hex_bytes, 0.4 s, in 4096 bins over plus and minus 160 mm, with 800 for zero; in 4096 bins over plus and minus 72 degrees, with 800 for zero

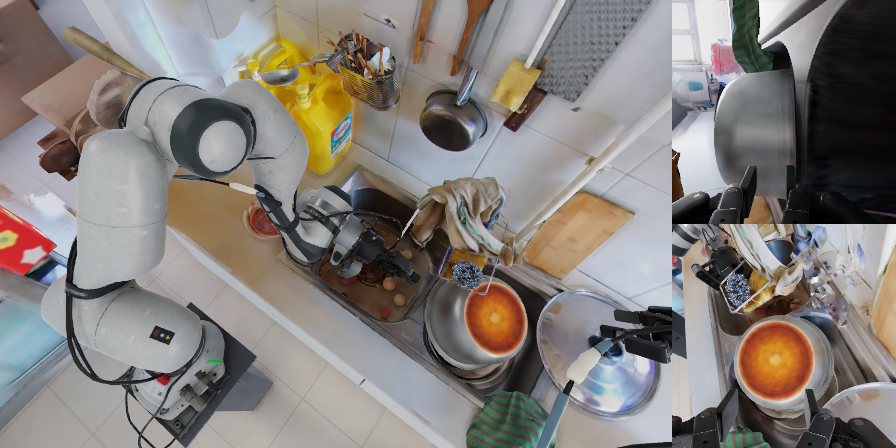R 509 685 140, -53 77 36, 80 31 51, 59. L 197 907 301, 81 29 -50, -22 95 20, 28. Camera 958, 0 89 45, 100 0 0

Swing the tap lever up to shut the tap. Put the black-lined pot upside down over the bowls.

8008008008008008005449116D260374B8698558EA
